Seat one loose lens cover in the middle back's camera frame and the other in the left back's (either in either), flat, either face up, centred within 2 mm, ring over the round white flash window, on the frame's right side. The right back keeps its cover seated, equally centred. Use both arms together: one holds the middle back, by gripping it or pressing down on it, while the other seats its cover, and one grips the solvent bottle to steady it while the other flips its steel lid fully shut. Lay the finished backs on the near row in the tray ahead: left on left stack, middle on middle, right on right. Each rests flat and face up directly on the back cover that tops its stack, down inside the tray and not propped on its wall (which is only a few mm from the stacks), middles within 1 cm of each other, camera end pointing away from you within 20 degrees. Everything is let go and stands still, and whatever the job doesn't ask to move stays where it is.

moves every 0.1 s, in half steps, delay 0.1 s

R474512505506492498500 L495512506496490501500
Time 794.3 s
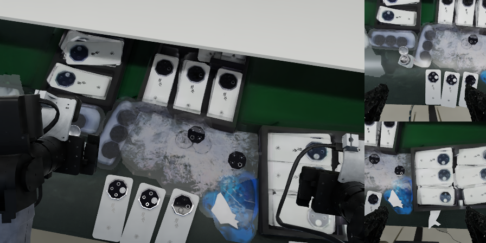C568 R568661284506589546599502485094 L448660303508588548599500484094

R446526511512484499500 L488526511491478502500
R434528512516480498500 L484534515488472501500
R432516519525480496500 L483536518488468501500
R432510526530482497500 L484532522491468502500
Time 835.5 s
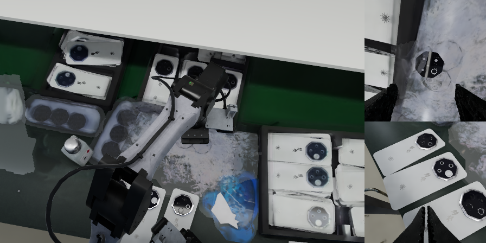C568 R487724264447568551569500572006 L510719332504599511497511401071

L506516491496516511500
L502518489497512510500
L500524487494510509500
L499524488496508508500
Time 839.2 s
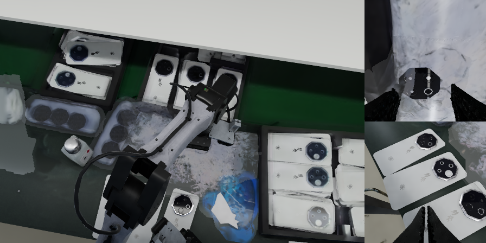C568 R487724264447568551569500572006 L510732330491599506485505401061

L508494511506496498500
L508494511506496498500
L508494511505496496500
L507494512505496496500
L508494511505498496500
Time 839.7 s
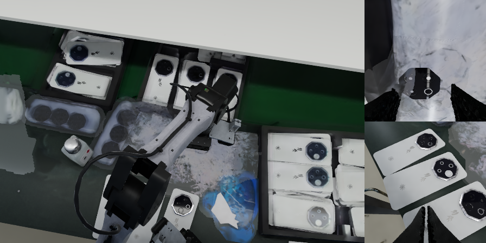C568 R487724264447568551569500572006 L510732330490599507486505401061

L506496511
L505496506
L505498506
L505498506
L504498505
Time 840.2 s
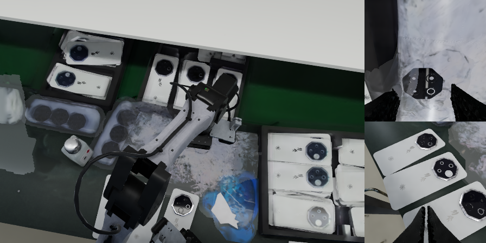C568 R487724264447568551569500572006 L510731331491599508487507401061

L502500503
hold
hold
hold
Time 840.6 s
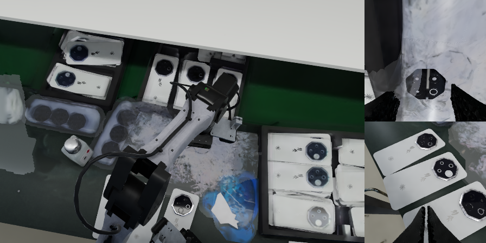C568 R487724264447568551569500572006 L511731332492599509487508401061

hold
L498504501
L497506502
L497508502
L496510501
L496514501
L494516499
L494516499
L494516499
L494516499
L494516499
L496512501
L498508501
L500504500
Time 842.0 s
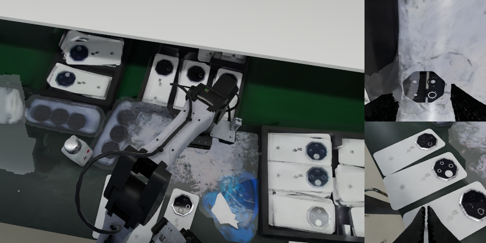C568 R487724264447568551569500572006 L511732332491599508487507401061

hold
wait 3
L500502500500500500477
L500502500500500500477
L499504498498500501488
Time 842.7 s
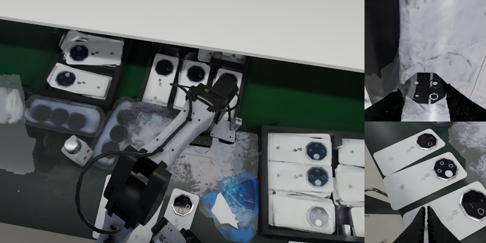C568 R487724264447568551569500572006 L511732332492599509487508401049

L498502497498500501492
L498502497498500501492
L498502497498500501492
L498502497
L498502497
L498502497
L498502497
L498502497
L498502497
L498502497
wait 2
L499494498
L499488498
L500466500
L500442500
R480504500501494502500 L495422494500490500490
R460506497502490503500 L489404486499480498490
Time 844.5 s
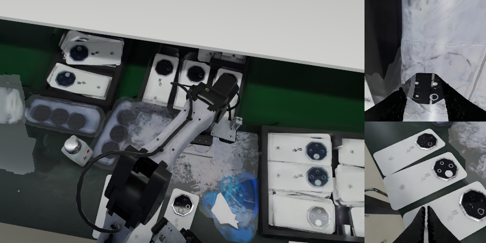C568 R487724264447568551569500572006 L511731332491599509487508401047

R442508496504484505500 L478414471499466498490
R428500497507482510500 L471422462499452498490
R421490501510480513500 L468430457500444497490
R418488501511480514500 L465426454504440495490
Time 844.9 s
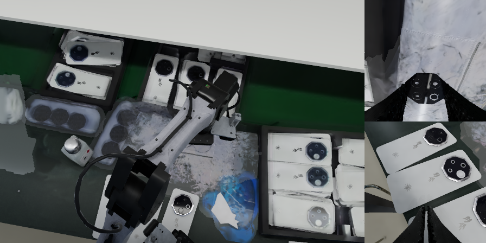C568 R482728263446570547565499576006 L509729329488599504500504400047

R424494502509480516500 L469422458508438491490
R432500499508482514500 L471422464510436490490
R447508499507486512500 L476426471513434488490
R459510498507488512500 L478432474514434485490
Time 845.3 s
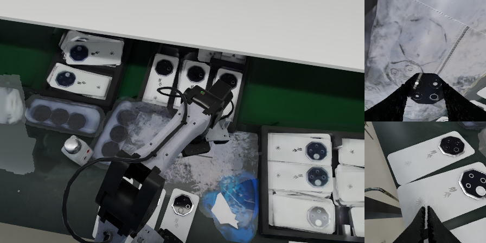C568 R474731263441567544560499580006 L503728321484599498526502403047

R470510500506492511500 L481436474514434485490
R477514500506494508500 L486436478515434484490
R485514496505494506500 L488438481517434482490
R490518493504494505500 L487440480517434482490
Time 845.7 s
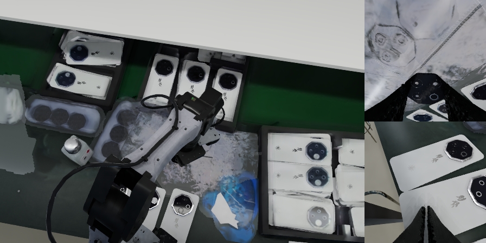C568 R470733264438564545558500581006 L498727315484599494552504415047

R494518492502494503500 L487440480517434482490
R499522488 L488442481518434484490
R500524487 L491444482518434484490
R502524489 L490446480518434484490
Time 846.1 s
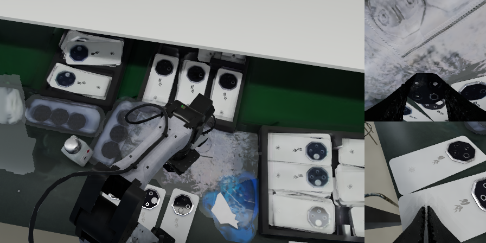C568 R469734264436562545558500582006 L493727309486599492574505433047

R502520489 L488446481518434484490
R503516488 L487448482518434484490
R503514488 L488448484518434484490
R505516486 L488450481518434484490
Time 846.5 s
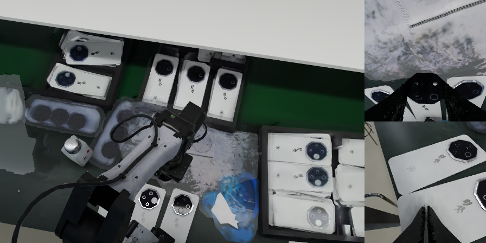C568 R469735264436562545558500582006 L489727303488599491590507457047

R505516486 L488452481519436486490
R506516485 L488454481518436487490
R505514486 L490454483518434487490
R503510490 L488456484518434487490
